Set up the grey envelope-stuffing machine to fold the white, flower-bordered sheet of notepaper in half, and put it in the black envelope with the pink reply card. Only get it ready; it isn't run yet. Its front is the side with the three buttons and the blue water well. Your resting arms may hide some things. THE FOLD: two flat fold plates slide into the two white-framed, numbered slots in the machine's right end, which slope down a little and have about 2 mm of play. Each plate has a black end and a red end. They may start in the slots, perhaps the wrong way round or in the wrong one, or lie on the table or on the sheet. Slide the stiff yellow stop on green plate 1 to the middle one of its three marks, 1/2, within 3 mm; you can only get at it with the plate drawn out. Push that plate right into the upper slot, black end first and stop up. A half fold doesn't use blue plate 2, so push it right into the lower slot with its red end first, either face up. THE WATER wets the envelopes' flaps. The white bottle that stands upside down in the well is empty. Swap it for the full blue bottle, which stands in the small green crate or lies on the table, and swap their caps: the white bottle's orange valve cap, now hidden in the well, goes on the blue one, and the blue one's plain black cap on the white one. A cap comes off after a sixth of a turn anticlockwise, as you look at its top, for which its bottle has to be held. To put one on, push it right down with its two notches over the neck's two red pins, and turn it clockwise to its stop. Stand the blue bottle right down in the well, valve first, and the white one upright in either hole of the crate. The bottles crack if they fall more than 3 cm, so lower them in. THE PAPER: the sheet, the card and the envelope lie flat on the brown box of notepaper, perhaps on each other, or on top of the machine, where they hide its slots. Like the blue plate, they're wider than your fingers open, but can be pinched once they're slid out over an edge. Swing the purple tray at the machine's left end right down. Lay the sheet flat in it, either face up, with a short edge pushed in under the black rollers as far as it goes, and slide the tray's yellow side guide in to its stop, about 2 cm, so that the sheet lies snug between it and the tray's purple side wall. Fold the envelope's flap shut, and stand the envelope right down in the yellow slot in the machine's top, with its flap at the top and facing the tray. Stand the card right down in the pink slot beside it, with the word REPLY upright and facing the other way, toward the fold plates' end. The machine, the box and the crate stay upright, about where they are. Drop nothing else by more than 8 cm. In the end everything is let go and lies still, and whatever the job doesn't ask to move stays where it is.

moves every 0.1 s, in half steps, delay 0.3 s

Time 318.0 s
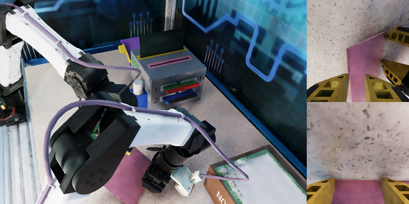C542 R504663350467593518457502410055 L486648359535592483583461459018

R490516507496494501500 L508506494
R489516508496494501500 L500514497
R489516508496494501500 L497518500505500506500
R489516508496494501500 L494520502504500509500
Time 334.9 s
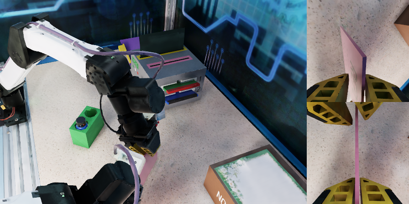C542 R492644333535565567590495457002 L502639351537591481582459460018

L501496502
hold
L500484500499500496513
L500472500498500494513
L500462500496500491519
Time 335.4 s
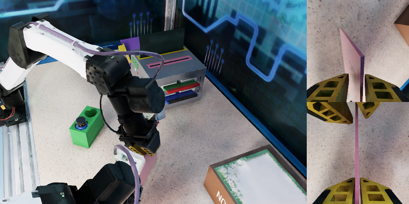C542 R492644332535566567590496457002 L502639351537591481582459460018

L501454502496500491512
L496450505493500488506
L492450506493500483500
L483448510491500477500
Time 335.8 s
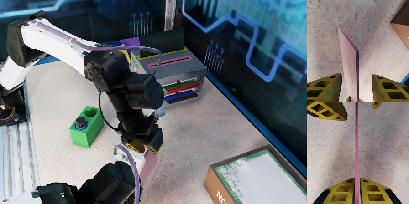C542 R492644332535566567590496457002 L502634351539590480581456461041

L486442508485500469500
L511452519494522458500
L538462529502542449500
R500488500 L556470543520572433500
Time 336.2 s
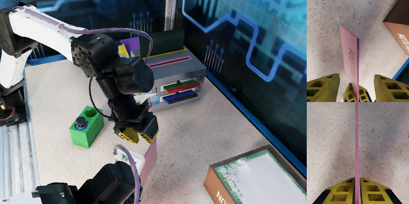C542 R492644332535566567590495457002 L496626354544587477578450462041

R500472500 L563476563534590421500
R500456500 L554468570549600407500
R500448500 L544452564555606395500
R507450517500488480499 L530438555563604387505
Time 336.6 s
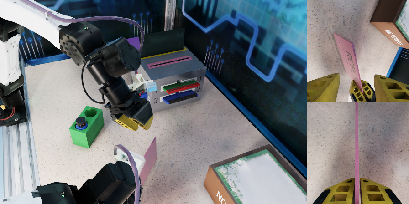C542 R492644332534566566590496457002 L498623363555578469555439443041

R516456535500476463499 L522434553569600380505
R530452565499460434499 L507434554576592377500
R546438590500448408499 L497436554581586374500
R555420606502444387499 L485438553587578372500
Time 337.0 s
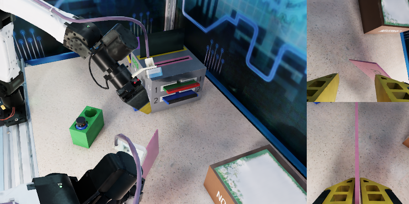C542 R493637334535565568592491461002 L500621378566563459498447415045

R557402612507446374499 L475436551591572371500
R548386613511450366499 L463438547596564370500
R538376613516454362499 L451438545597558369500
R524368607519460357499 L441444541603550370500
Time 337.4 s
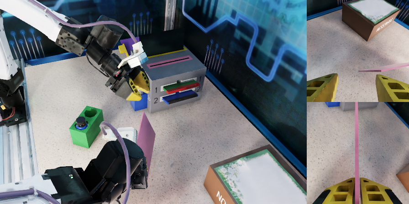C542 R497634348535553577589455490002 L496618390576544452449493414045

R510362602524466356499 L433448537606544370500
R501368586526474369499 L424452528610538372500
R496376570527482384499 L417456526610532372500
R502398540524494418499 L421462518601526384500
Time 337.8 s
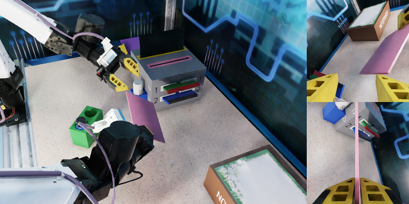C542 R498624365536529589549413509002 L487614400582525448444557439045

R504420519520500446499 L427468512592522395500
R506440505516504468499 L451470501566516424500
R507456502513504481499 L471476494542512449500
R506466501511504487499 L486482491524508468500
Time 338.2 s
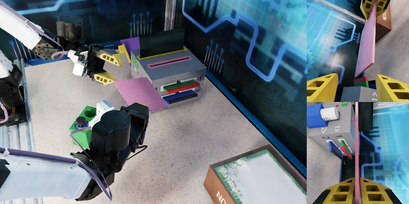C542 R497614373533508594508401506002 L475612405583508445478596481045

R506470501511504492499 L491494494513506481500
R506476501508504494499 L492498496508504487500
R503484500506504498499 L492502496507504490500
R503492500 L494504499504502492500
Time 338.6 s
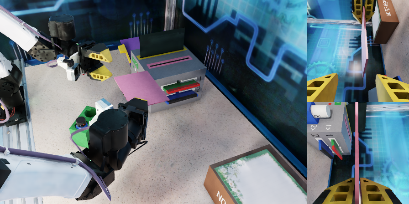C542 R498611373533503594501400503002 L473608405582502442496600497045

L497504500
hold
L501504502
L504508502
